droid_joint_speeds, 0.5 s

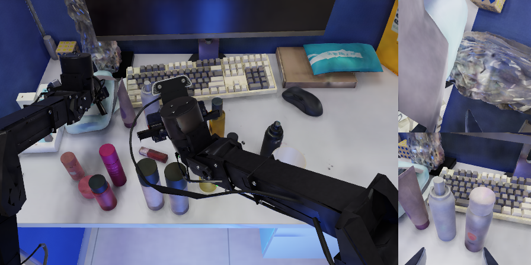R joints 45 118 90 7 23 8, 470 83 175, 86 34 -38, 37 -93 2, 47. L joints -2 128 98 4 -13 -108, 638 310 108, 86 17 -48, 41 31 85, 27. Camera 5 -2 710, 60 3 -80, 4 -100 -1

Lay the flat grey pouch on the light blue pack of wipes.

[0.08, 0.31, 0.43, -0.07, 0.16, 0.02, 0.46, -0.03, -0.21, -0.24, 0.03, -0.03, -0.01, 0.68]
